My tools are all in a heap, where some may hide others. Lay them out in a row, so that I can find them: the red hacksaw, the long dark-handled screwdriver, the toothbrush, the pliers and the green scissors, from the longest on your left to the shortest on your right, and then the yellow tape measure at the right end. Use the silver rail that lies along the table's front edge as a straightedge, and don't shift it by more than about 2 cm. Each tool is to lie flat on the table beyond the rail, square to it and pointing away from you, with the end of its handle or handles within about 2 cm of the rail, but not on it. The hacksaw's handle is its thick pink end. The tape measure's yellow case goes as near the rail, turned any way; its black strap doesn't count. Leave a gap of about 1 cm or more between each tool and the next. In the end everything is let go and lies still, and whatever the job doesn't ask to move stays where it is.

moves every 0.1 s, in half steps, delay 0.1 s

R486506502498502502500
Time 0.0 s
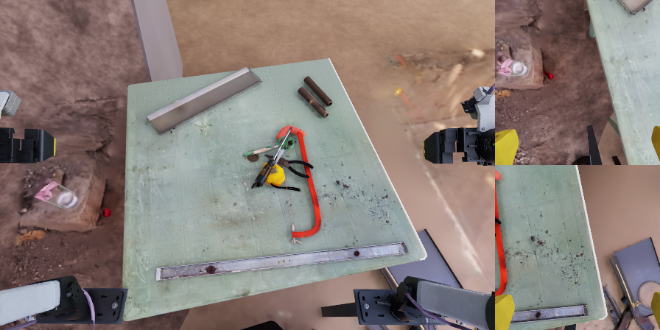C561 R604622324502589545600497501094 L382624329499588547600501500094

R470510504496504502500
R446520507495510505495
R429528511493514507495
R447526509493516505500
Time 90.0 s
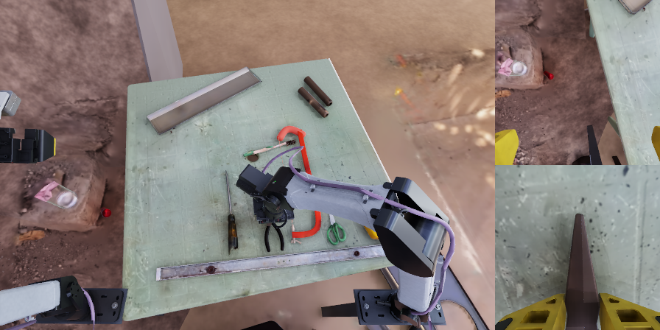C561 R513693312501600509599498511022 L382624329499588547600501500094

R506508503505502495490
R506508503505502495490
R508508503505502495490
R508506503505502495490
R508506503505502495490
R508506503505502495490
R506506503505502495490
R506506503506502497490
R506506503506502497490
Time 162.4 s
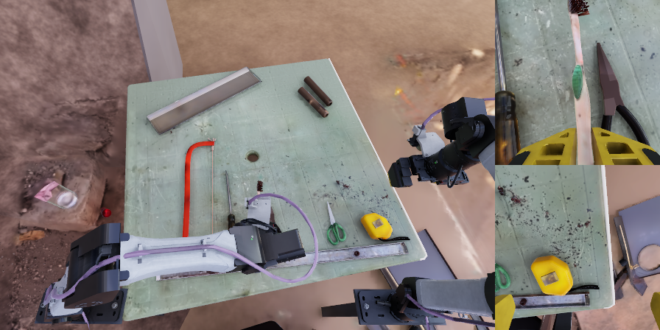C561 R601655322503599512600496508094 L504684306507580560600493497010

L470544490505480511491
L475544497505484511491
L478538505507490511491
L481534506507494511491
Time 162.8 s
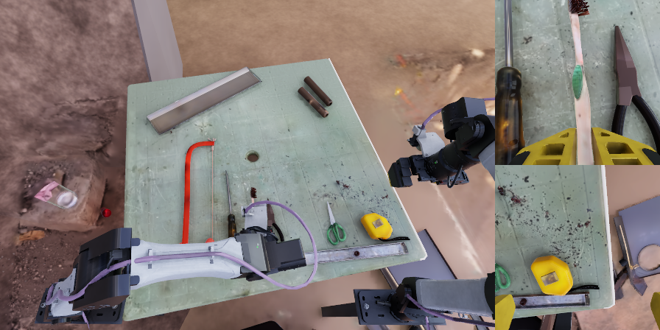C561 R601655322503599512600496508094 L502689304502581559600494506010

L481532506507496511491
L479536507507496511491
L477540507508496513491
L477544507506498515491
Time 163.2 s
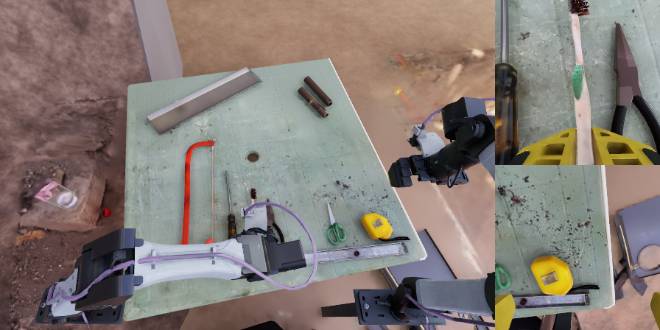C561 R601655322503599512600496508094 L503690304502580560599492507010

L478538505506498515491
L476532505506498515491
L476526505506498513491
L476524505506498513491
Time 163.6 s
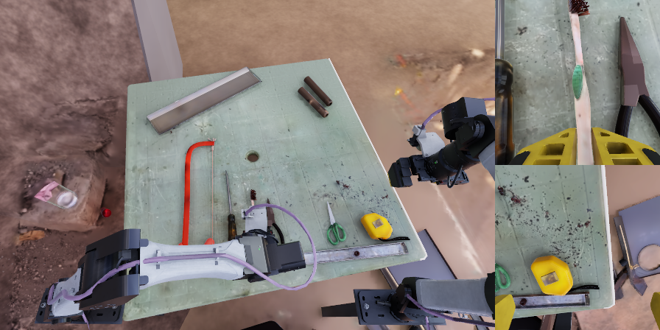C561 R601655322503599512600496508094 L503692304502580560599493507010

L476524505506498513491
L474524505506498513491
L474522505506498513491
L474522505506498515491
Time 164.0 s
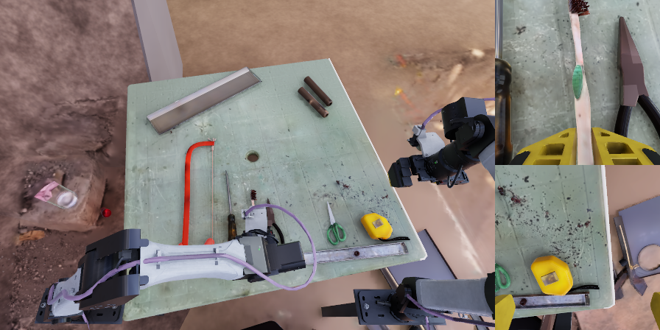C561 R601655322503599512600496508094 L503693304502580560599493507010

L476520505506498513491
L476520505506498513491
L476520505506498513491
L476520505506498513491
L476520505506498513491
L478520505506498513491
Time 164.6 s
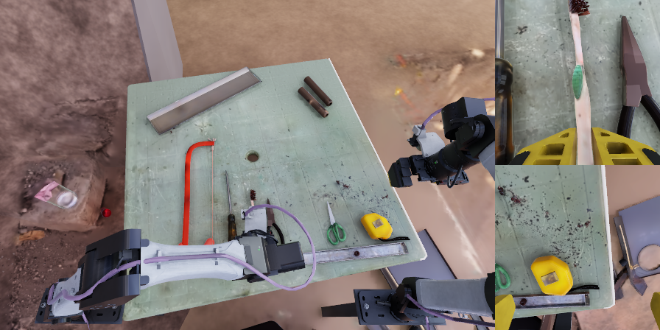C561 R601655322503599512600496508094 L502693304501580560600493507010

L482516502503498512491
L488508501503500508491
L492500501
L494498501
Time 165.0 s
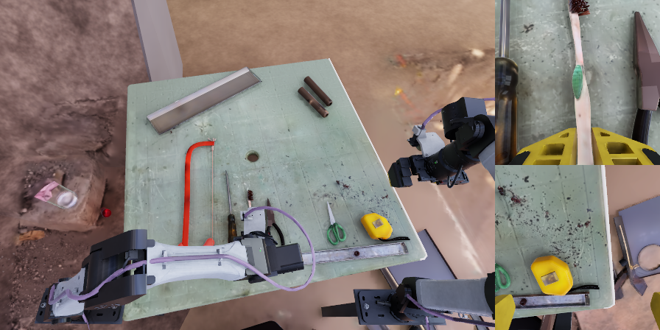C561 R601655322503599512600496508094 L501695304498579561600497508010

L496498500
L496498500
L496498500
L496498500
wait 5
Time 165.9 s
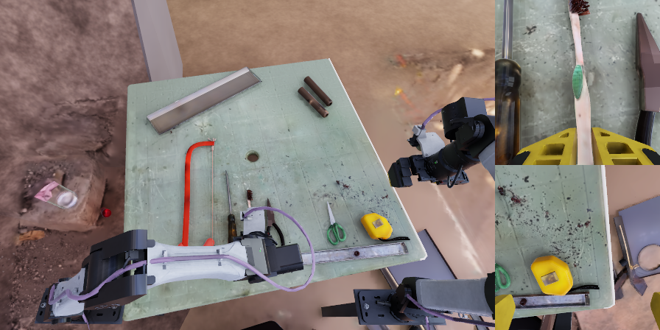C561 R601655322503599512600496508094 L500695305497578562600498508010

hold
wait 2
L500498500500500500517
L500498500500500500517
L502498500500500500514
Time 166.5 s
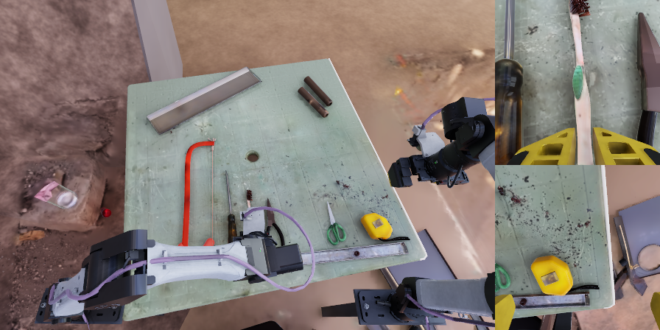C561 R601655322503599512600496508094 L500695305497578562600498508019

hold
hold
hold
L502482500
L502466500
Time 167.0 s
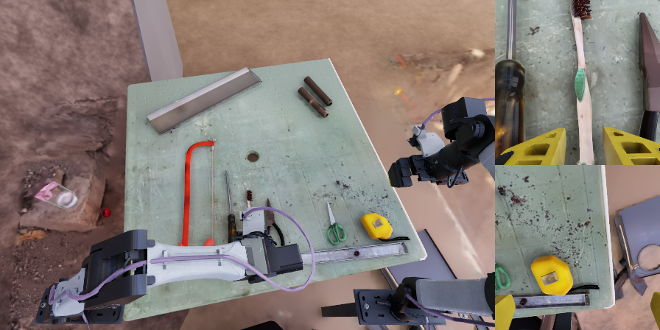C561 R601655322503599512600496508094 L499695305496578562600499508026

L498434500
L498402502
L465388512495500493509
L431380525491500491509
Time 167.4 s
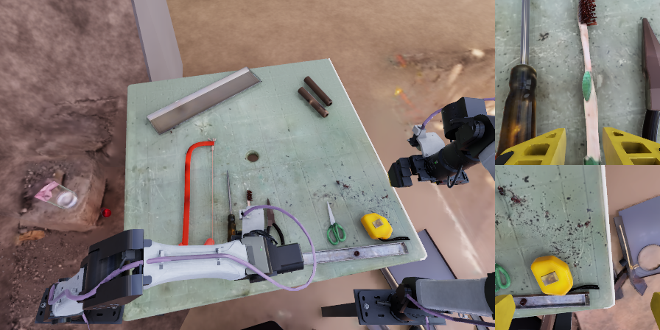C561 R601655322503599512600496508094 L498691304494578562600502508028

L409404530489500493513
L404436534485500496509
L413468529484502498505
L447488513486504498500
